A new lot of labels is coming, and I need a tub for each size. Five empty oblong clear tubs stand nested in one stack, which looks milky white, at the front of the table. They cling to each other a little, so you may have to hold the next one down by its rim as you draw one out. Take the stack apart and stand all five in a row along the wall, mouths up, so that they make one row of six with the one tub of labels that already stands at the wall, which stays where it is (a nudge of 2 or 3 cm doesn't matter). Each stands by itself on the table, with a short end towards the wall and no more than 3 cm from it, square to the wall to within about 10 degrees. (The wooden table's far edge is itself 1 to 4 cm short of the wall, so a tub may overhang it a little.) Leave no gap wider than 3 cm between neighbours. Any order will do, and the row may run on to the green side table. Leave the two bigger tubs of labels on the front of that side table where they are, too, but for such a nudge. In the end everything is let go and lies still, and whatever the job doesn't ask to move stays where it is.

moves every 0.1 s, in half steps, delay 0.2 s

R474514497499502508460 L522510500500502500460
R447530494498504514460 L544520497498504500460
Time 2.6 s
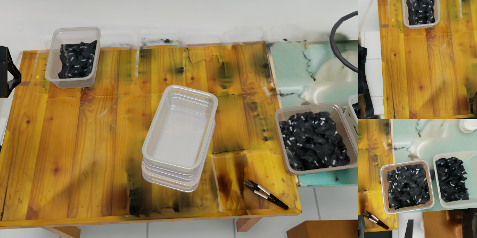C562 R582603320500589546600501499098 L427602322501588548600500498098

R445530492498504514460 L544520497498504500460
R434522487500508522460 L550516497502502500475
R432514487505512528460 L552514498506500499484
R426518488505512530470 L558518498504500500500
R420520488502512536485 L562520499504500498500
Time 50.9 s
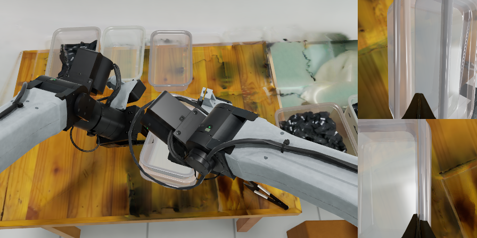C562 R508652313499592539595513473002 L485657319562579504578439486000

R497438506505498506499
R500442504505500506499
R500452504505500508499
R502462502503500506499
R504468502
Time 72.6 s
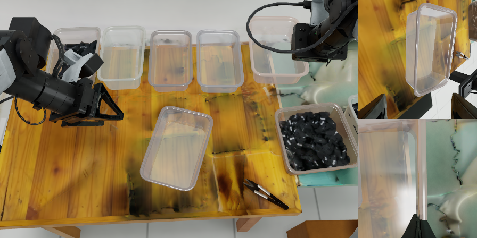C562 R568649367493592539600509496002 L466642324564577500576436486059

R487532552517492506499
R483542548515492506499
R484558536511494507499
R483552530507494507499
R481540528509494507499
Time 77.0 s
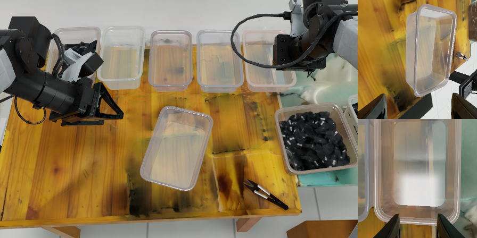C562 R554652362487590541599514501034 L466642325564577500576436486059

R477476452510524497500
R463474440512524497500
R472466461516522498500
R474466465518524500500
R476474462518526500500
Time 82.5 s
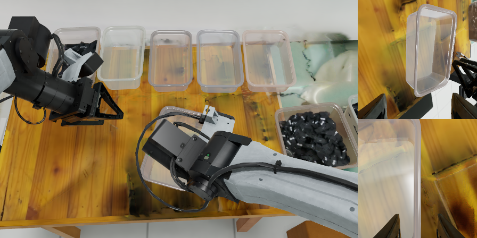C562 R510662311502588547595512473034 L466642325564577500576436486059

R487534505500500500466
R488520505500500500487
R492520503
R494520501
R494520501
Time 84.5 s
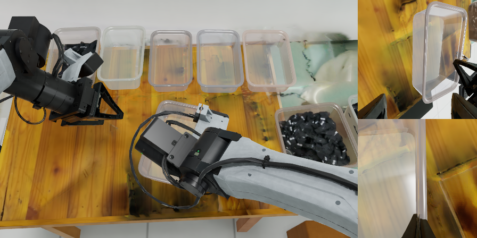C562 R508658311502588547596512473002 L466642325564577500576436486059

hold
hold
hold
hold
R522484516
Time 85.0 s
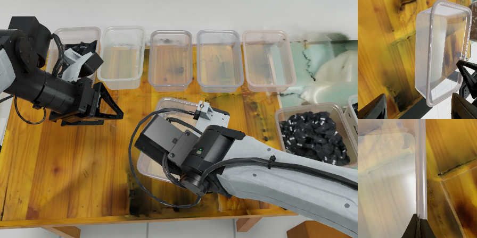C562 R508657311502588548595512473002 L466642325564577500576436486059

R546466531500496500499
R565454543
R576450550500492500499
R571458545498488496499
R547474529495486494499
R545474529495484494499
R548468535496484496499
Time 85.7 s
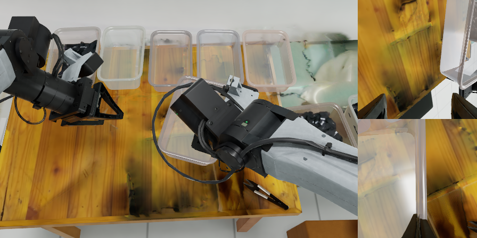C562 R522648320502588548595514472002 L466642325564577500576436486059

R561458546498486500499
R546464539500488500499
R544466535500484500499
R548468537500482500499
R561464546500482500499
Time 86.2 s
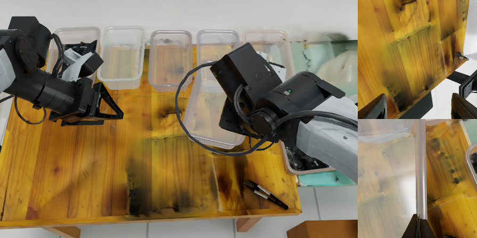C562 R532642326501588547596512475002 L466642325564577500576436486059

R548466539502486500499
R542466540502482502499
R547468541500480502499
R560466550500482502499
R547476541500484500499
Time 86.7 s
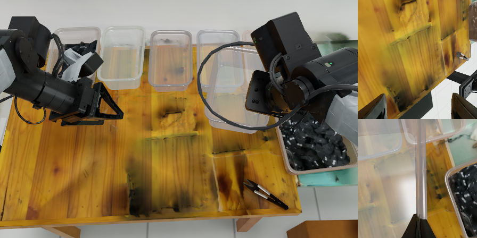C562 R543635333499589546597513479002 L466642325564577500576436486059

R543488542498482500499
R547500545494480499499
R562498556494482501499
R547498547496484500499
R543500548498482500499
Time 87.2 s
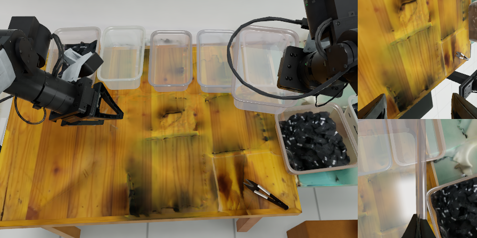C562 R557629341498588547598512482002 L466642325564577500576436486059

R548502549496480502499
R563502560496482502499
R554506551498486502499
R549512547498484502499
R552514549498482502499
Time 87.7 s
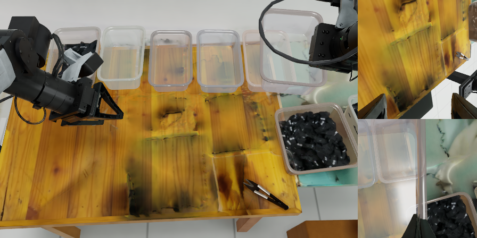C562 R569625349497588547598511485002 L466642325564577500576436486059

R565514561498482504499
R556518552498486502499
R552526551498484504499
R552534551498484504499
R565536559498484504499
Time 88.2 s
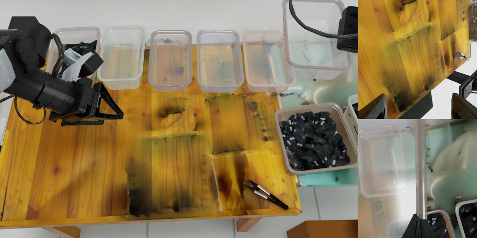C562 R580625356495589546599511490002 L466642325564577500576436486059

R558536550498488504499
R551548547498488504499
R547560547501488506499
R556570554501488506499
R550560551503490506499
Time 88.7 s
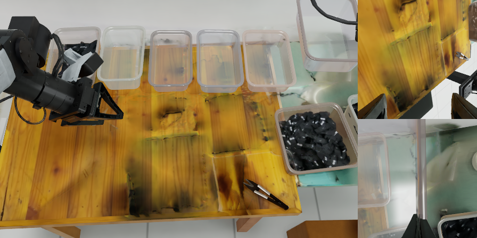C562 R590629363493589545599511493002 L466642325564577500576436486059

R542568554506492503499
R534572553508492503499
R536586556510492503499
R533586547506494503499
R526604535502494504499
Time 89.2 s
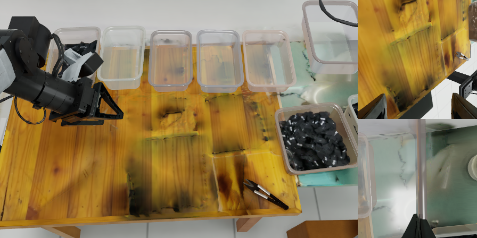C562 R597638369492589544599511495002 L466642325564577500576436486059

R517606530504494504499
R513604529505494506499
R513598529505494506499
R513580529507494505499
R511572525506496503499
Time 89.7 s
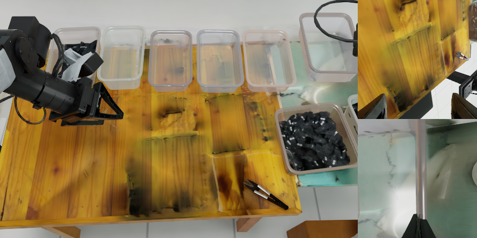C562 R599652371492590543599511495002 L466642325564577500576436486059

R510566521506496503499
R508566517504496504499
R507566513503496506499
R505568512501496506499
R505566512501496506499
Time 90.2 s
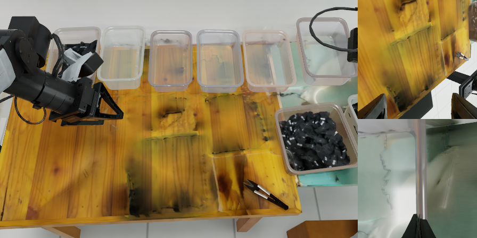C562 R600657373492589545599511495002 L466642325564577500576436486059

R503566510501496506499
R503564510501496506499
R503558508501496506499
R503552510501496506499
R503548508501496506499
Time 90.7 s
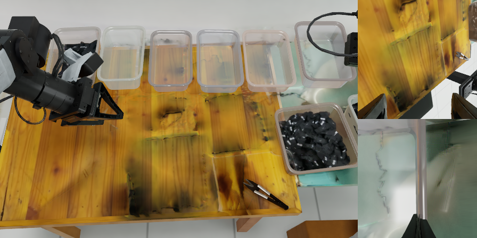C562 R600660373492589545599511495002 L466642325564577500576436486059

R503548508501496506499
R503548506499496506499
R503548506499496506499
R502544504498496504499
R504526502
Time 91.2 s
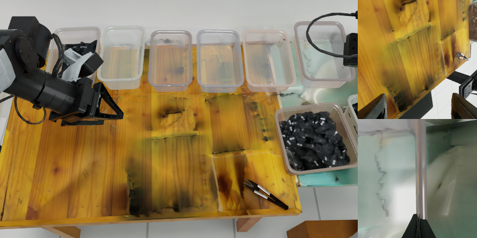C562 R600663374491589545599512496002 L466642325564577500576436486059

R504504504
hold
hold
hold
hold
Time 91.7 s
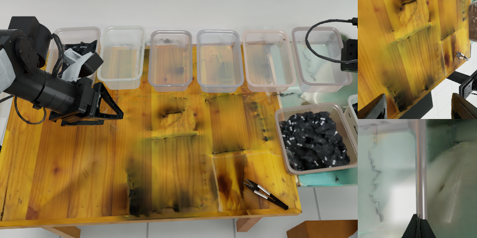C562 R600666374490589545599513497002 L466642325564577500576436486059

R502492498500500500533
R502482498500500500533
R506444495500500500521
R510406495
R509368471
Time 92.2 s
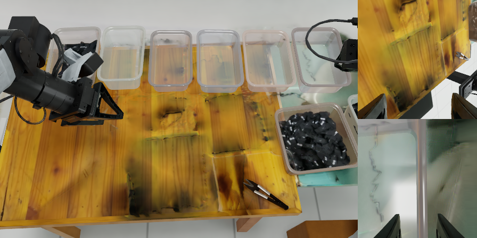C562 R600666374489589545599513498033 L466642325564577500576436486059

R502348447
R491358418498500500527
R484356411500500500527
R485388435502500500514
R487426455
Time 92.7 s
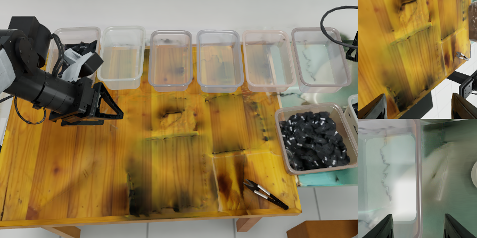C562 R602648368489589544599514497060 L466642325564577500576436486059

R489460471
R492470479
R494470481
R497468486
R497466492506500497500
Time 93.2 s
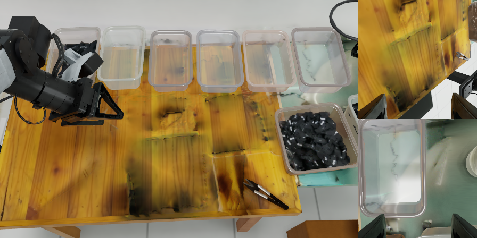C562 R600643363488590543599515497060 L466642325564577500576436486059

R500472498506500497500
R502484502
R502496504
R502502504
R503500506
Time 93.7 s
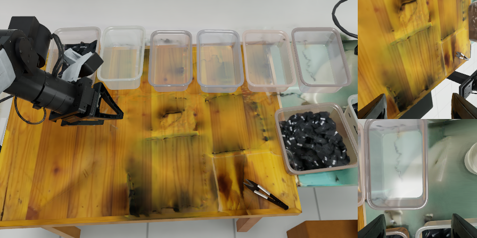C562 R600639361489589545599514497060 L466642325564577500576436486059

R503500506
R502502504
R502506502
R502506502
R500508502
R500506502
R500506502
R500506502
R500506502
R500506502
R500506502
R500506502
R500506502
R500506502
R500506502
R500506502
R500506502
R500504502
hold
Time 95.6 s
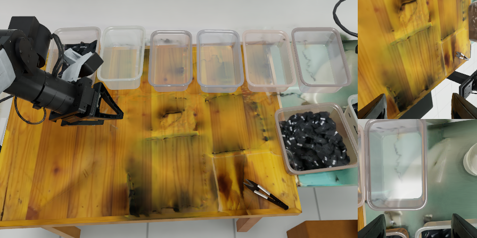C562 R600638362489589545599514497060 L466642325564577500576436486059

hold
hold
hold
hold
hold
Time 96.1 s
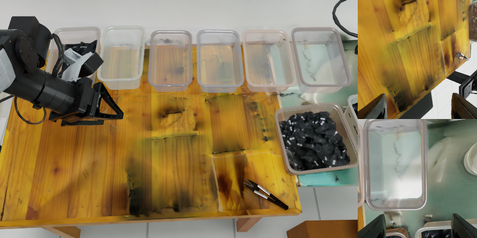C562 R600639362489589545599514497060 L466642325564577500576436486059

done
